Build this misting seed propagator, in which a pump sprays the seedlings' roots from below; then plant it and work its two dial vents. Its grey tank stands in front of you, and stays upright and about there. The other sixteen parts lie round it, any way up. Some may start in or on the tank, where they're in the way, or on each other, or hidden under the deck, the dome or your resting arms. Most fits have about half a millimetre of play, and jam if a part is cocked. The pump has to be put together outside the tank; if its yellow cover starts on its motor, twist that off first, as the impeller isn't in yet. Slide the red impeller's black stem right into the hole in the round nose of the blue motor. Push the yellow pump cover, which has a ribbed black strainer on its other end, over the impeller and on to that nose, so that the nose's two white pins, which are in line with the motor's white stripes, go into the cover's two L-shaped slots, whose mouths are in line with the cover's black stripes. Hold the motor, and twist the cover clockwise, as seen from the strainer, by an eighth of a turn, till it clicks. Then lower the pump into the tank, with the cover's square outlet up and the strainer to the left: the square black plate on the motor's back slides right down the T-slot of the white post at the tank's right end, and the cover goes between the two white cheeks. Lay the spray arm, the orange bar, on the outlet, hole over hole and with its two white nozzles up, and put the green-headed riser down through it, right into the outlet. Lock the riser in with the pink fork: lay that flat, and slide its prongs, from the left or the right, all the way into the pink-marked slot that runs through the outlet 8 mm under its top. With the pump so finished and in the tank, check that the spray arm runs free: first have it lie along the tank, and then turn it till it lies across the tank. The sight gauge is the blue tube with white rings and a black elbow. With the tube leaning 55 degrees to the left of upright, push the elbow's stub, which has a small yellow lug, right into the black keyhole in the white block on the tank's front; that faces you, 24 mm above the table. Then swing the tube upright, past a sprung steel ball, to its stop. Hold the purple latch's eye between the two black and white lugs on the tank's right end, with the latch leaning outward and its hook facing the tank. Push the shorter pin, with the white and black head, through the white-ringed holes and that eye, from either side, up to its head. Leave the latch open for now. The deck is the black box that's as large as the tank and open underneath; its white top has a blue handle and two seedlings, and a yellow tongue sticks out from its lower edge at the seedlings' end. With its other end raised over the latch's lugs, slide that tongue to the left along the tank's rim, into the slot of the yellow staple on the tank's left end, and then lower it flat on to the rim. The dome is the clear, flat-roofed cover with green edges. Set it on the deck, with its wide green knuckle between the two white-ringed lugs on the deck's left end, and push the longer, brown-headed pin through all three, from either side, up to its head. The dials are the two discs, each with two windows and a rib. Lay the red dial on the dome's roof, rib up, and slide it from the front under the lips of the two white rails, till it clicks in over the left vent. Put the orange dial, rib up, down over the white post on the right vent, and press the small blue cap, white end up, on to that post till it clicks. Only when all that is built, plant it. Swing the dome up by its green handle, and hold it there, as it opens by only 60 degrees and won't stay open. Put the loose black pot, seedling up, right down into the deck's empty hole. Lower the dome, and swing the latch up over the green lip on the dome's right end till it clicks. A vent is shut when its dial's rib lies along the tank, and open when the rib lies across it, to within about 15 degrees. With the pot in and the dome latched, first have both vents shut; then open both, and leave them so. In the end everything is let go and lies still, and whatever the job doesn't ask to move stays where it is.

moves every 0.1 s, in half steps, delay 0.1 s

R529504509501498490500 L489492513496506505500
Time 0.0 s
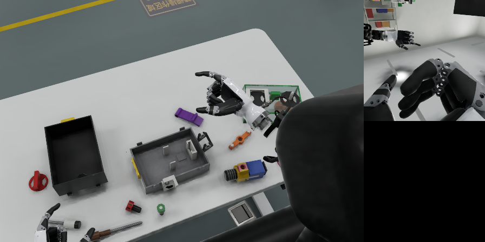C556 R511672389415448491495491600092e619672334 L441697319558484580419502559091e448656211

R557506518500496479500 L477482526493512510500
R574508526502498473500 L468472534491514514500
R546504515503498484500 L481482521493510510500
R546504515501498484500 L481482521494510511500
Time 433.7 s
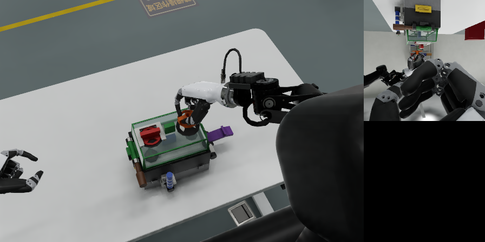C556 R500689381427558463452495588010e602647356 L420680343582527551447500585031e423619246

R500500500
R500500500
hold
hold
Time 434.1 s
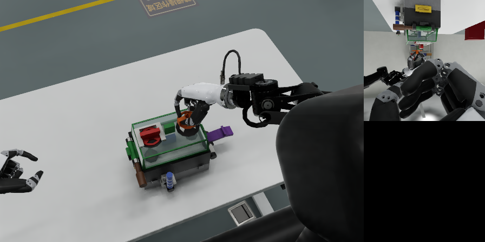C556 R500690381427558463452495588010e602645357 L420680343582527551447500585031e423619246

hold
R500504500
R498504499
R501502498
Re503480505
R503502499e503474505
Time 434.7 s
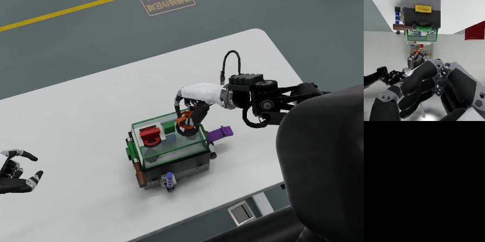C556 R500690381427558464453495588010e602644357 L420680343582527551447500585031e423619246

R504500501
R501500503
R497500503
R497500501e496476505
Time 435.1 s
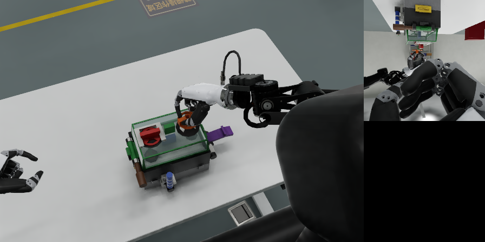C556 R500690381428558463452495587010e602641357 L420680343582527551447500585031e423619246

R497500497e496472505
R501500498
hold
hold
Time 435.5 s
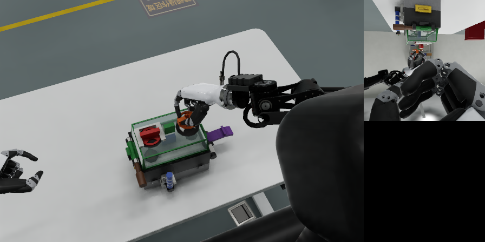C556 R500690381428559464452495588010e601639358 L420680343582527551447500585031e423619246

Re501486503
Re501486503
hold
R500504500
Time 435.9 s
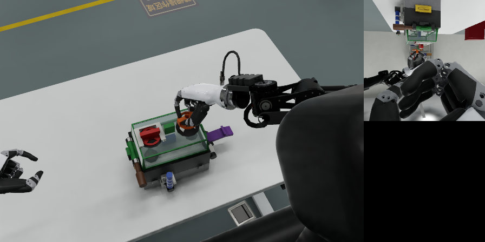C556 R500690381428559463452495588010e601638358 L420680343582527551447500585031e423619246

R500510500
R500514500
R500514500
R500500500
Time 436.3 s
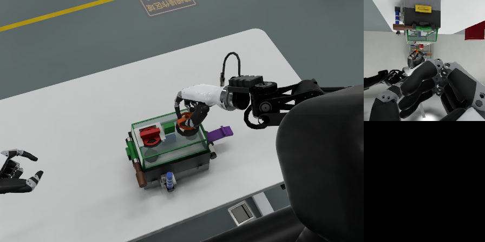C556 R500692381427558463452495588010e601638358 L420680343582527551447500585031e423619246

R500500500
hold
hold
hold
R498502499
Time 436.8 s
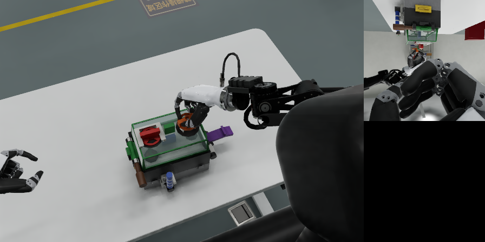C556 R500692381427558463452495588010e601638358 L420680343582527551447500585031e423619246

R496502499
R499502497
R501500496
R503500499e499476502
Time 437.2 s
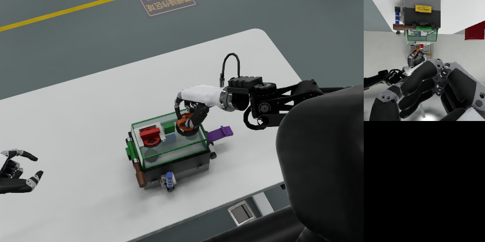C556 R500692381427558464452495588010e601638358 L420680343582527551447500585031e423619246

R504500501e499472504
R501500504
R498500506
R497500503
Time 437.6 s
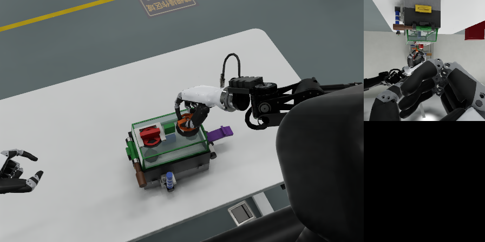C556 R500692381428558463452495587010e601635358 L420680343582527551447500585031e423619246

R496500499
R499500497e493478502
R501500498e495474503
hold
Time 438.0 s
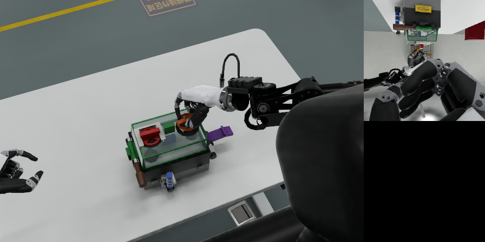C556 R500693381427558464452496588010e600633359 L420680343582527551447500585031e423619246

hold
hold
hold
R500504500
R500510500
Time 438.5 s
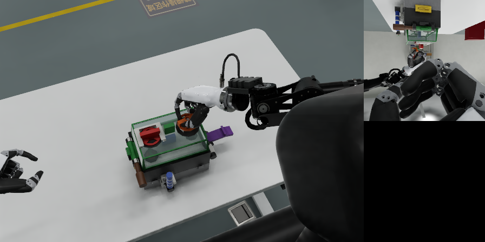C556 R500693381427558464452495588010e600632359 L420680343582527551447500585031e423619246

R500514500
R500500500
R500500500
hold
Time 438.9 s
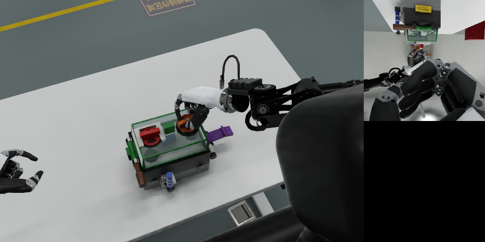C556 R500693381427558463452495588010e600632359 L420680343582527551447500585031e423619246

hold
hold
hold
R501500503500500500528
R503498503500500500528
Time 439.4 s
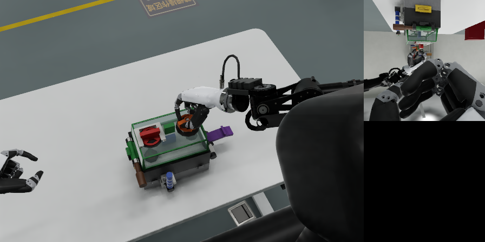C556 R500693381427558463452495588012e600632359 L420680343582527551447500585031e423619246

R503500503500500500519
R503500505500502500505
R503460503
R503420505
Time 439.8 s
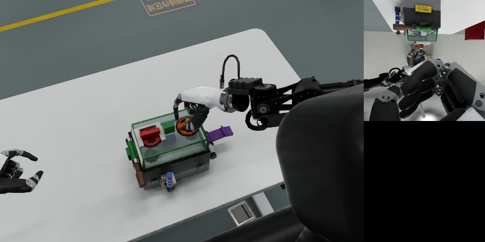C556 R500691381427558463452496588028e600631359 L420680343582527551447500585031e423619246

R500436506e505454497
R503478505e501474498
R506502502
R503500503
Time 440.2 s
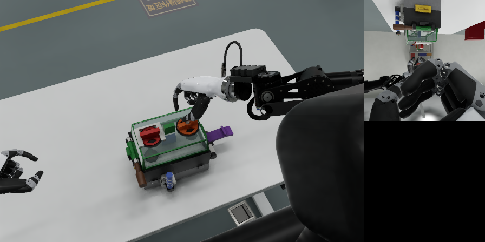C556 R500683381427558463452495588029e601625358 L420680343582527551447500585031e423619246

hold
R503500503
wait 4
R522516516504498493500
R543532531509498486500
R552538540510500482500
R532524523506500489500
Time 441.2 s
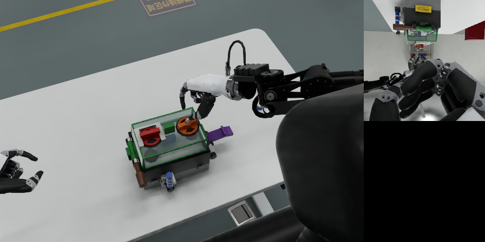C556 R507688386433565466451495587029e602625358 L420680343582527551447500585031e423619246

R532522523506500489515
R543530531507498485515e505486497
R552538540509498484510e505486497
R531522527507498490500
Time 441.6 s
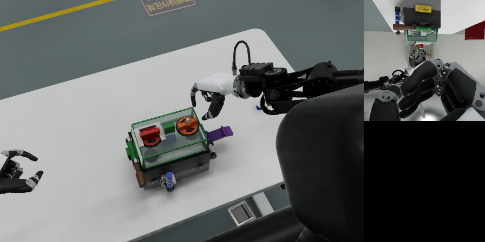C556 R515694392439573468449495586041e604624358 L420680343582527551447500585031e423619246

R532522525506500489500
R541528530509498486500
R551538537509498484500
R532524523506500489500
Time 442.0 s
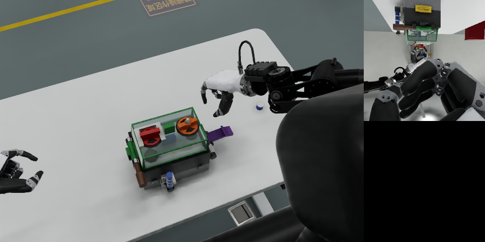C556 R522699398447580472448495585041e604623357 L420680343582527551447500585031e423619246

R532524523504500489500
R541530530507498485500
R552540536509498484500
R531526521506498489500
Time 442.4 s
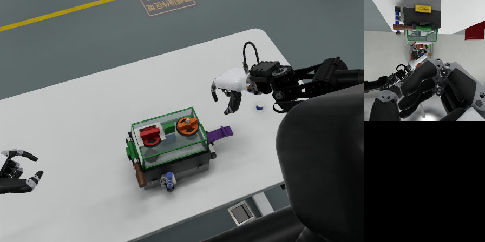C556 R531705404455586476447496585041e605624357 L420680343582527551447500585031e423619246

R532524523506500489500
R541530530509498486500
R552540536507498483500
R529526520503500490500
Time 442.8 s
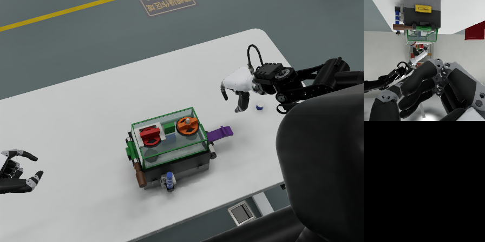C556 R539711410463591480446497584041e605626358 L420680343582527551447500585031e423619246

R531526522506500489500
R539532527509498486500
R552540536510498482500
R529526520506498489500
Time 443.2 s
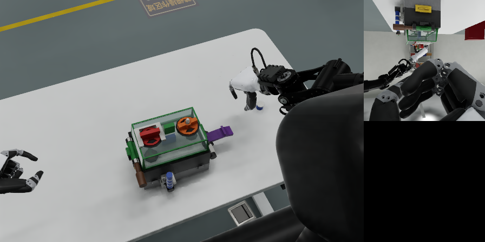C556 R546716414470594484446497584041e604628358 L420680343582527551447500585031e423619246

R529526520505498491500
R539532529506498487500
R548538532507498483500
R529526522506498489500
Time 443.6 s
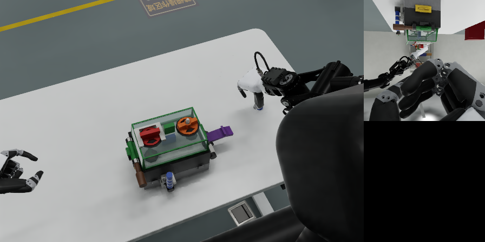C556 R555722421481597489444498583041e602631358 L420680343582527551447500585031e423619246

R522520516505498491500
R522520517505498491500
R522520516502500492500
R517516512502500494500
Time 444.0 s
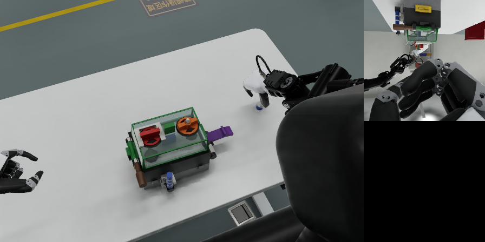C556 R559726424486599492444499583041e601633359 L420680343582527551447500585031e423619246

R511514510504498495500
R508512507
R509510505501498496500
R510508507
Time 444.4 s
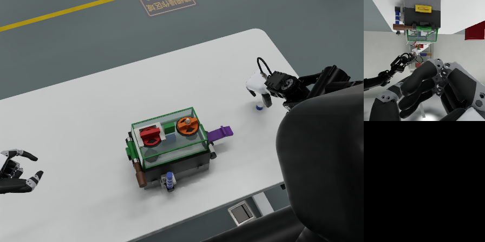C556 R563728427489599494444499583041e600635359 L420680343582527551447500585031e423619246

R508510507501498496500
R508510507503500497500
R501506503
hold
